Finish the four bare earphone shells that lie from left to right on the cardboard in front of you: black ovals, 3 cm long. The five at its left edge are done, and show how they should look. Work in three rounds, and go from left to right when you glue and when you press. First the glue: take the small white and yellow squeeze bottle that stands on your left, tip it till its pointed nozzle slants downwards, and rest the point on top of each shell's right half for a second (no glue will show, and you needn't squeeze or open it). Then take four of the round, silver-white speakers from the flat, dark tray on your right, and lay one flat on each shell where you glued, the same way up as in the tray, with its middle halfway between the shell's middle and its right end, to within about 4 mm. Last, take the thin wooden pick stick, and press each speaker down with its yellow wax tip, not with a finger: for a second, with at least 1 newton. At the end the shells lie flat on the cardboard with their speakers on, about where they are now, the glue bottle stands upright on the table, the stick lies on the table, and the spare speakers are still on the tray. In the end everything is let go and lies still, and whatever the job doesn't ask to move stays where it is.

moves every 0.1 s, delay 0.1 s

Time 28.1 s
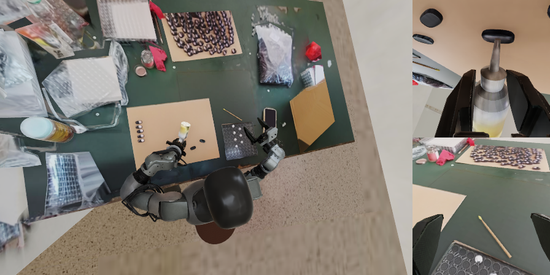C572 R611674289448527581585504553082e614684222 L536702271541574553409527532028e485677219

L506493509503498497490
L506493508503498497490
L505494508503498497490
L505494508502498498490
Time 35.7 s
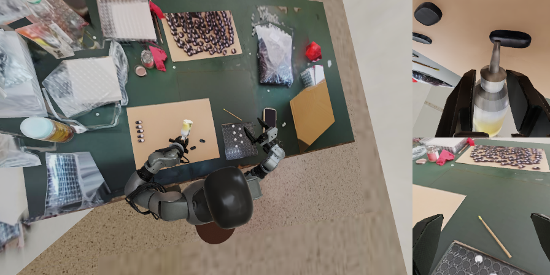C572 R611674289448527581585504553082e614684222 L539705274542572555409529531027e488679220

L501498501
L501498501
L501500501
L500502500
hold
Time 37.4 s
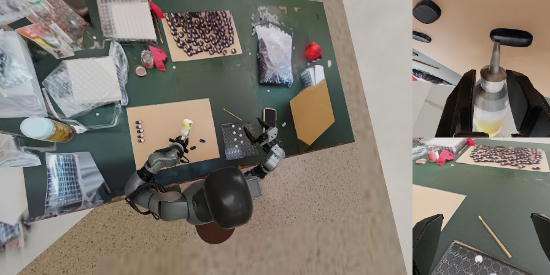C572 R611674289448527581585504553082e614684222 L539705274542571556410529531027e488680220

hold
hold
hold
L500496500
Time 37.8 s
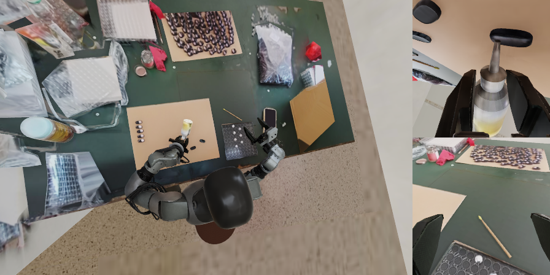C572 R611674289448527581585504553082e614684222 L539705274542571556410529531027e488679220

L500492500
L500488500
L501484501
L509485501
L515489499
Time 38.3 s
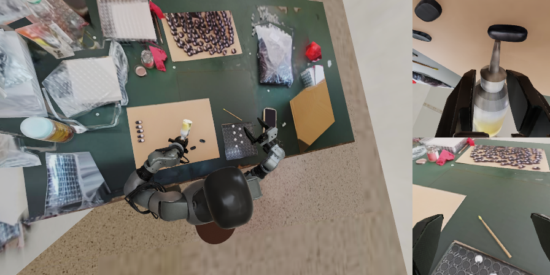C572 R611674289448527581585504553082e614684222 L538703274540573555409527530027e488679221

L518492498
L518493497
L517494497
L517494497
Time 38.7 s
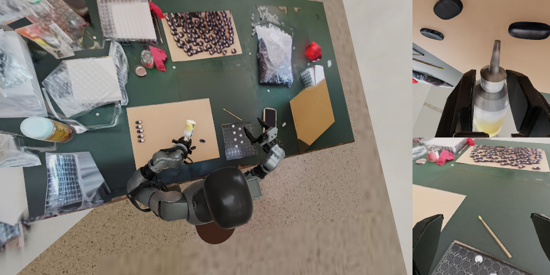C572 R611674289448527581585504553082e614684222 L543702272540573555409528530027e490681223

L515495498
L513494499
L512495500
L510494501
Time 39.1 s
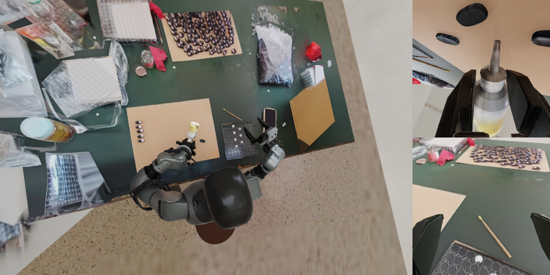C572 R611674289448527581585504553082e614684222 L547702271541573554409528531027e493683224

L509495501
L508495501
L509494500
L509494500
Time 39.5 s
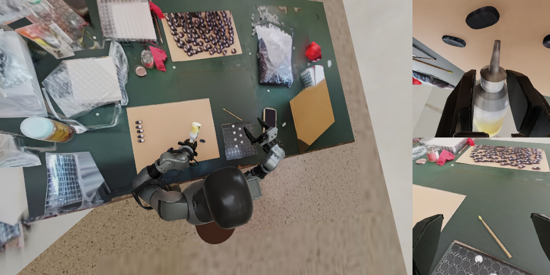C572 R611674289448527581585504553082e614684222 L549702270541573554409528530027e494684225

L509494501
L508495501
L508495501
L508495501
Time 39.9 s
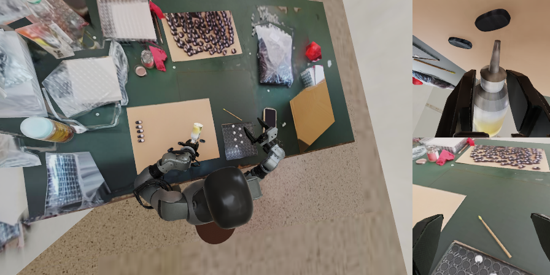C572 R611674289448527581585504553082e614684222 L551702270541573554409528531027e496685225

L508495501
L508495501
L506495501
L506495501
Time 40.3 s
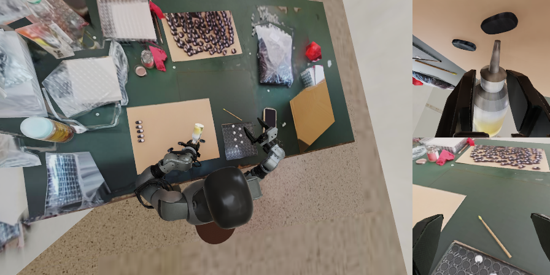C572 R611674289448527581585504553082e614684222 L552703269541573554409528531027e497685225

L506496501
L507496501
L508496501
L507497501
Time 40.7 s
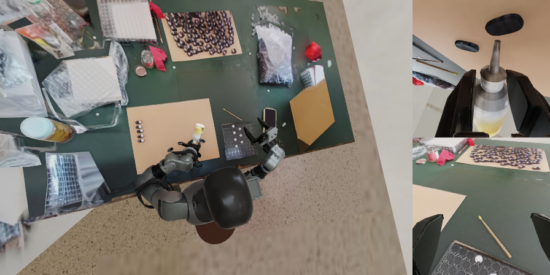C572 R611674289448527581585504553082e614684222 L553703269541573555409528531027e498686225

L505497501
L503496502
L503496501
L503496501
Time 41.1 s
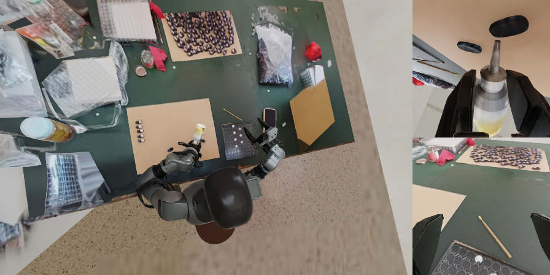C572 R611674289448527581585504553082e614684222 L554703269541573555409528531027e498686225

L504495501
L504495502
L504495502
L504495502
L504495502
L503495502
L504495502
L503496501
L503496501
L502496501
L502497501
L502496501
L503496501
L503496501
L502496501
L502497501
L502496501
L502496501
L502496501
L503496501
L503496501
L502497501
L502497501
L502499500
L502500500
L502502500
L501503499
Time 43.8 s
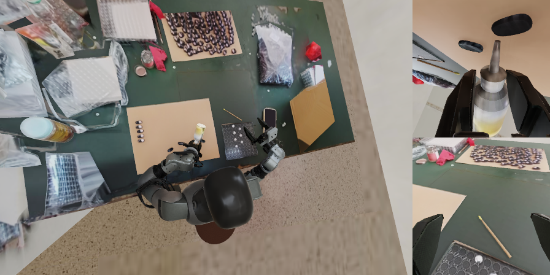C572 R611674289448527581585504553082e614684222 L554703269541572555409528531027e499686225

L501504499
L501502499
L501502500
L501503500
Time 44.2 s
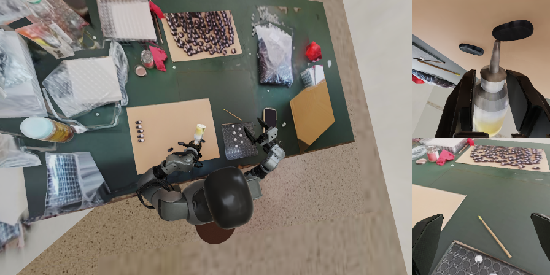C572 R611674289448527581585504553082e614684222 L554704269542572556409529531027e499686224

L501504500
L501502500
hold
hold
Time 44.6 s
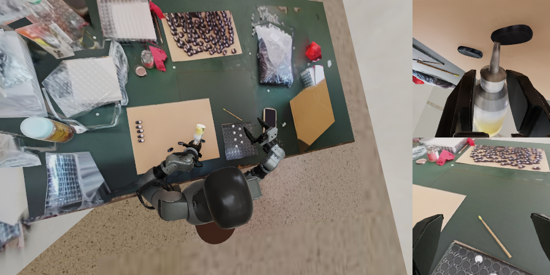C572 R611674289448527581585504553082e614684222 L554705269542572556409529531027e499687223

hold
L501501499
hold
hold
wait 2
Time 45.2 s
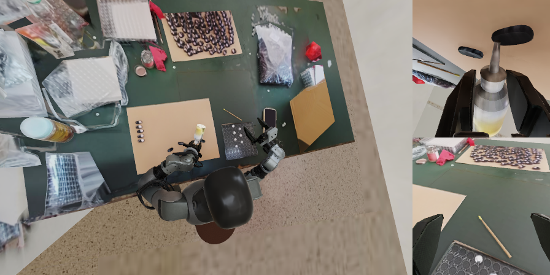C572 R611674289448527581585504553082e614684222 L554705269542572556409529531027e499687223

hold
hold
hold
hold
hold
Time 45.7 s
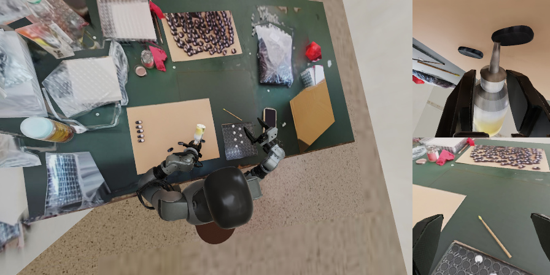C572 R611674289448527581585504553082e614684222 L554705269542572556409529531027e499687223

hold
hold
hold
hold
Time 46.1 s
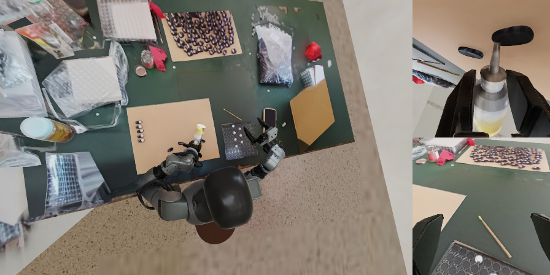C572 R611674289448527581585504553082e614684222 L554705269542572556409529531027e499687223

hold
hold
hold
L500496500
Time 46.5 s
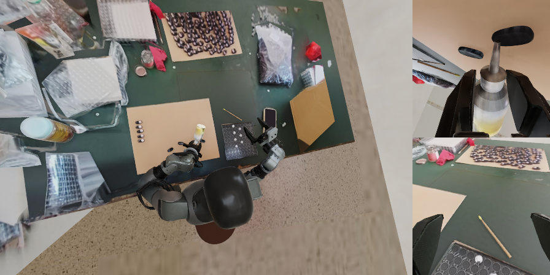C572 R611674289448527581585504553082e614684222 L554705269542572556409529531027e499687224

L500492500
L500488500
L501485501
L505488506
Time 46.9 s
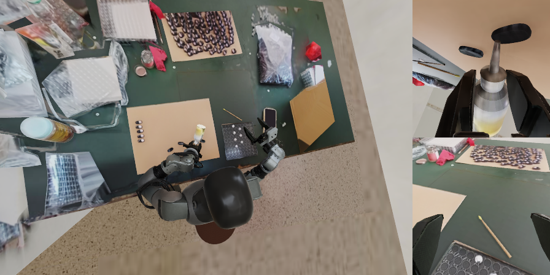C572 R611674289448527581585504553082e614684222 L554703268541573555409527531027e499686225

L510491509
L511495510
L509498509
L508499509
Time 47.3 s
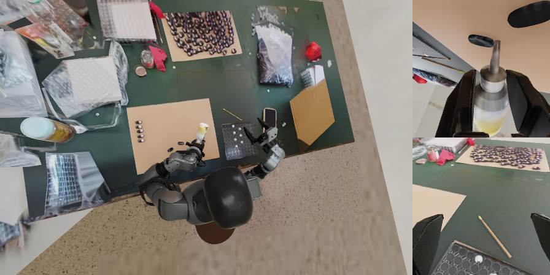C572 R611674289448527581585504553082e614684222 L557701270542572555409528532027e502686228

L509498510
L508498509
L506498510
L505498509e501495510
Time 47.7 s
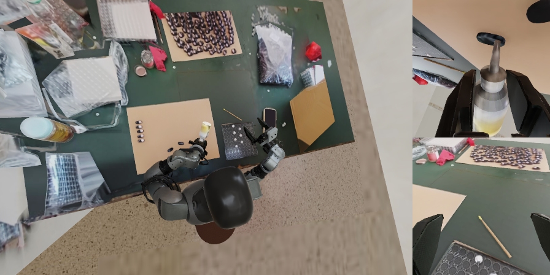C572 R611674289448527581585504553082e614684222 L561702272542573554410528532027e504686231

L504497508e499495509
L505497507
L504499506
L504498508
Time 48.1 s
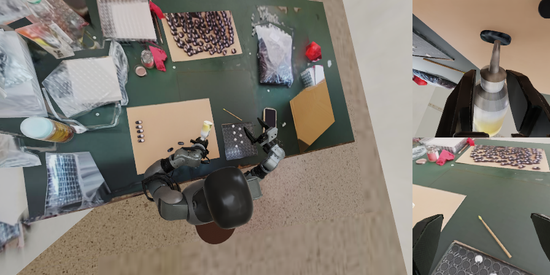C572 R611674289448527581585504553082e614684222 L562702273541573554409528532027e505686233

L504497508
L504496508
L504496507
L504496507
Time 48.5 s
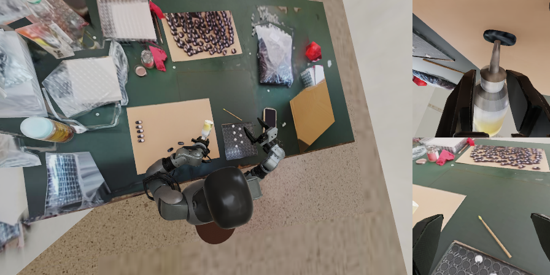C572 R611674289448527581585504553082e614684222 L564702274541573554409528532027e506686233

L504497507
L504496508
L503496507
L503496507
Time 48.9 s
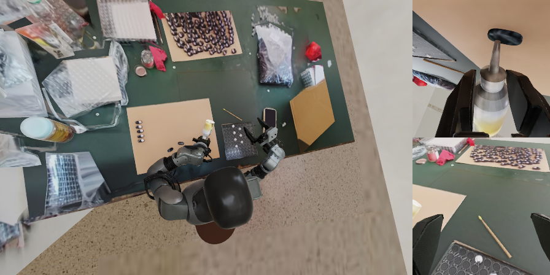C572 R611674289448527581585504553082e614684222 L565703275541573554409528532027e507685234

L504497507
L504497508
L503497508
L502496506
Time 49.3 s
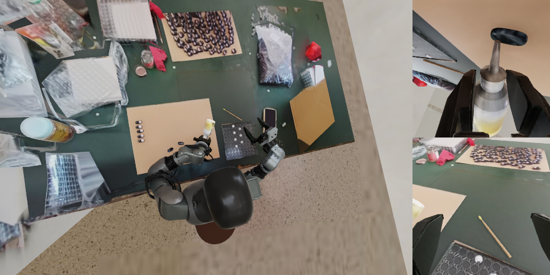C572 R611674289448527581585504553082e614684222 L566703276541573554409528531027e508685235

L502496505
L501496505
L501495505
L501495505
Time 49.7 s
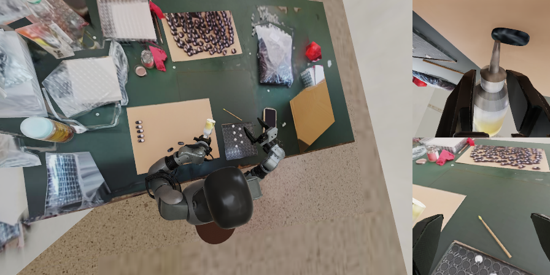C572 R611674289448527581585504553082e614684222 L566703276541573554409528532027e508685235

L501495505
L501495505
L501495505
L501495505
L500496504
L500497503
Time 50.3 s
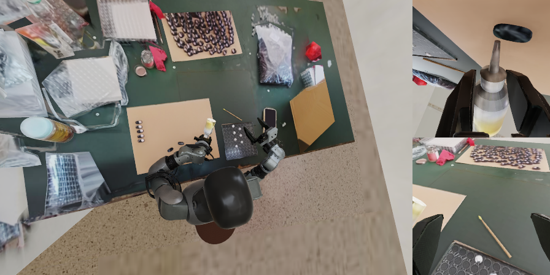C572 R611674289448527581585504553082e614684222 L566703276541572555409528531027e508685235

L500498502
L499499502
L499499502
L499499502
L499499502
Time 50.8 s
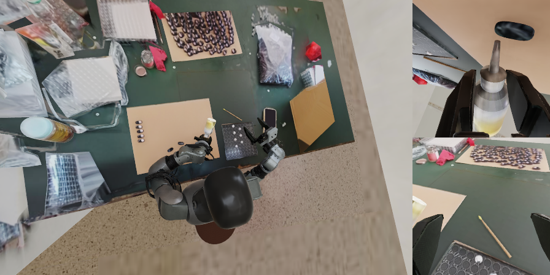C572 R611674289448527581585504553082e614684222 L566702277542572555409528531027e508685235

L499499502
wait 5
L499501500
L500503500
L499505500
L499506499
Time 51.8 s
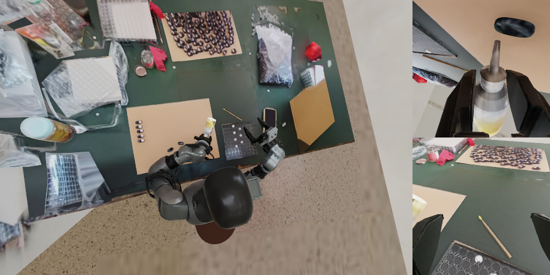C572 R611674289448527581585504553082e614684222 L566702277542571556409529531027e508685235

L499507498
L499507498
L499507498
L499507498
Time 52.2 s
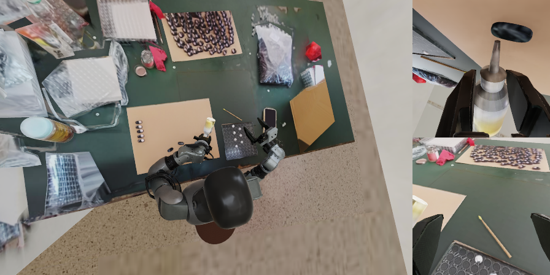C572 R611674289448527581585504553082e614684222 L566704278542571556409529531027e508686234

L499507498
L499505498
L500504498
L500503498
